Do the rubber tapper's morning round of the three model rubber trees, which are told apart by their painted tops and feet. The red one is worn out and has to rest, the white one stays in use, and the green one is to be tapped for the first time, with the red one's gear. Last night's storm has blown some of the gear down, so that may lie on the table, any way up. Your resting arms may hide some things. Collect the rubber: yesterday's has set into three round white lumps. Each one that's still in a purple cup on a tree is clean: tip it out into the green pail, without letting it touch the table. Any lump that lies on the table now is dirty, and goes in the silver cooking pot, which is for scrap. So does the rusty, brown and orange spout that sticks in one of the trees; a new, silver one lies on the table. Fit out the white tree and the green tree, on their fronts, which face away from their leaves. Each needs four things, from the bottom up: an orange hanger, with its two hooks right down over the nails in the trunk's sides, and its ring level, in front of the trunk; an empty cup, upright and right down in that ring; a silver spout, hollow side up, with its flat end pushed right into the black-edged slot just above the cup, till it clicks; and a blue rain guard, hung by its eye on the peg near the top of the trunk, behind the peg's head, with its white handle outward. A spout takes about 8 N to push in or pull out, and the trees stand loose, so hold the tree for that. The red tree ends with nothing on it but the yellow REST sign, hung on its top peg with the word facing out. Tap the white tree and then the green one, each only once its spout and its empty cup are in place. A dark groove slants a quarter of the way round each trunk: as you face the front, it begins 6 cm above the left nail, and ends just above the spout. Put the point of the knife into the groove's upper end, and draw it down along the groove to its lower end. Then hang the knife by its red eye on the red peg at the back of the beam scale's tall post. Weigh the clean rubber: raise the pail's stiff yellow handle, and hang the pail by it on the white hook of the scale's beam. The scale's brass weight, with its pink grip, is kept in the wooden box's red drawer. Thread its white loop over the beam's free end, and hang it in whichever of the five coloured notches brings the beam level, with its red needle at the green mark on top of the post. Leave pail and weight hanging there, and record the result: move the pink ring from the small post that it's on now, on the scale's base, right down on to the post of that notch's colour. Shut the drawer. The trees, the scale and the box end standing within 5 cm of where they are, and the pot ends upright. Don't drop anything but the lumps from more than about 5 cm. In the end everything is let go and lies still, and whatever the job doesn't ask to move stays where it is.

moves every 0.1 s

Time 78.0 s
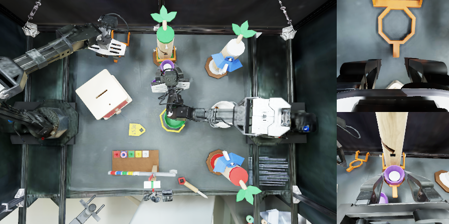C586 R502693314492533594600498509056 L441700325499600506402498519036

R498471494
R498471488501499502490
R501473479
R502475470500499501490
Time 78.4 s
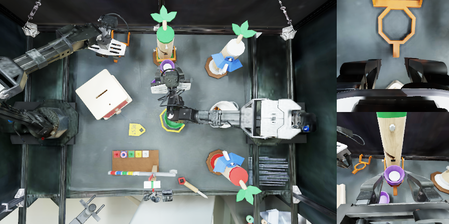C586 R502685311492533594600499509056 L441700325499600506402498519036

R504482458496498507490
R506490450492497515490
R507497436487495523490
R508503424484494526490
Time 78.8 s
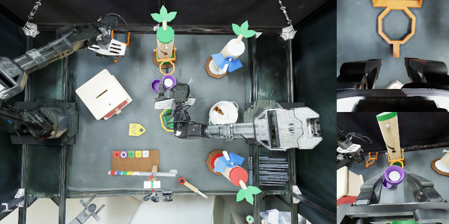C586 R503683292481540589597522511056 L441700325499600506402498519036

R508507421482494525490
R509509424482494523490
R510511440484496517490
R510513452487497513490
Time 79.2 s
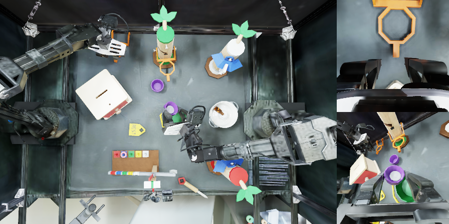C586 R505687267464551578586550508056 L441700325499600506402498519036

R508511469491498508490
R506508481494499505490
R504504492497499502490
R504502496
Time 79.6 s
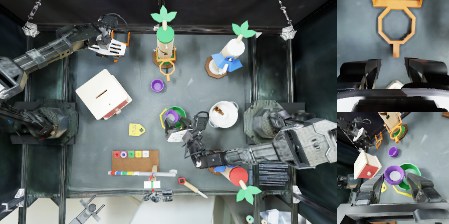C586 R505690261460554574582556504056 L441700325499600506402498519036

R504500498
R504500498
R504500499
R504499499
R503499499
R503499499
R503499499
R504499499
R503499499
R503499499
R503499499
R503499498
R504499499
R503499499
R504500498
R504500498
R503499499
R503499499
R504500499
R504499499
R504500499
R503500499
R503500499
R504498498499501502490
R506499498497504505490
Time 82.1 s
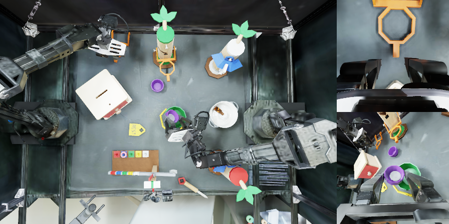C586 R506690261459554574581558502056 L441700325499600506402498519036

R506499498493509513490
R506501500490513518490
R505502499486519526490
R505503500483523532490
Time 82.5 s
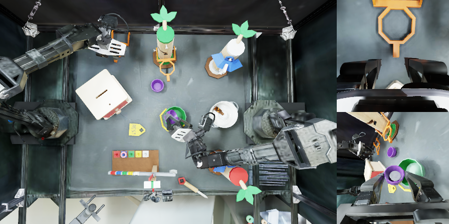C586 R506690260459554573558577475056 L441700325499600506402498519036

R503502499481525536490
R501502498480526537490
R501503498480526537490
R501503497480526537490
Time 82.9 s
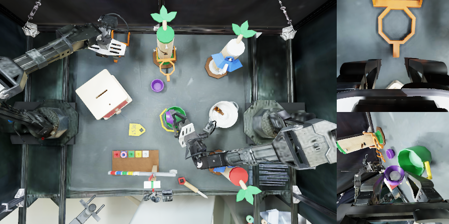C586 R505689260458554573500580440056 L441700325499600506402498519036

R501501497481524534490
R501501498483523532490
R500501497486519527490
R500502496488516522490
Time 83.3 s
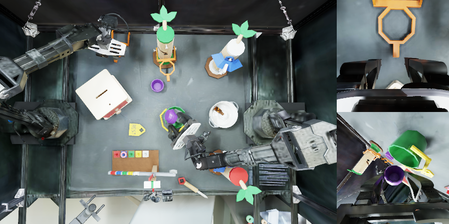C586 R504689260457553573452555432056 L441700325499600506402498519036

R501502497492511515490
R501503497494508511490
R501502498496504506490
R501502498498502503490
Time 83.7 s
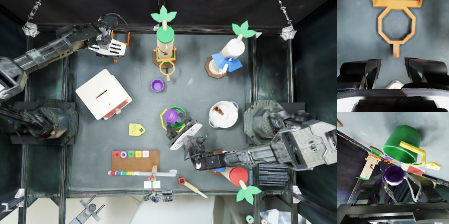C586 R504688260457553573438542433056 L441700325499600506402498519036

R501501499
R501501500
hold
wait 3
R502500500502497496490
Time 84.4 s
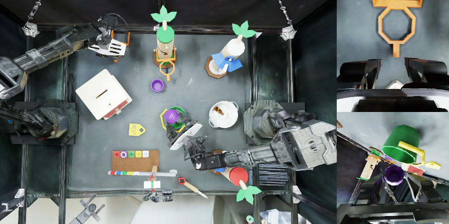C586 R504689260457553573438541433056 L441700325499600506402498519036

R504500500504495492490
R503499502508490484490
R503499502511486479490
R504499503516480471490
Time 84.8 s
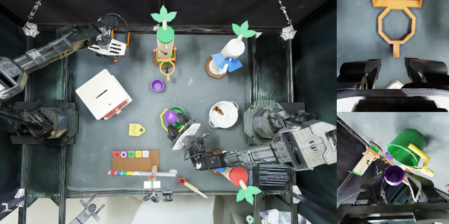C586 R504689260457554573459560432056 L441700325499600506402498519036

R504499503519475464490
R503499503520474463490
R503500503519476464490
R503499503517479469490
